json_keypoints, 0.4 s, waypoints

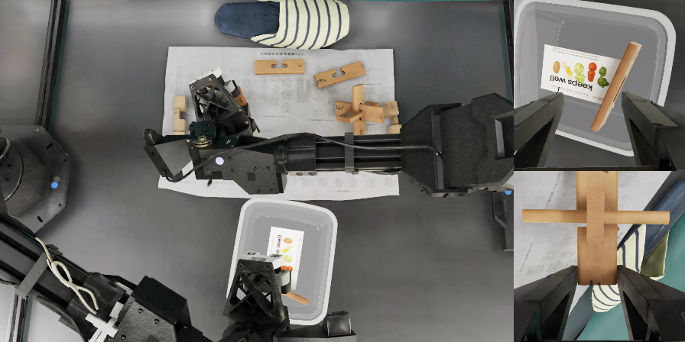R 137 71 81, 66 -11 -74, 70 45 55, 27. L -170 -7 168, 33 -35 -88, -94 -4 -33, 41. Camera -141 14 790, 22 3 -98, 3 -100 -2
{"right": {"points": [57.9, 84.2, 169.8, 120.4, 60.0, 67.5, 153.4, 81.4, 93.5]}, "left": {"points": [-208.9, 34.7, 273.9, -198.5, -8.2, 158.2, -141.1, -5.7, 178.5]}}

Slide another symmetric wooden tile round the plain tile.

{"right": {"points": [57.9, 84.1, 171.9, 129.9, 66.2, 77.0, 143.9, 75.2, 88.0]}, "left": {"points": [-204.6, 21.1, 272.8, -207.5, -9.1, 152.7, -147.9, -13.2, 168.1]}}
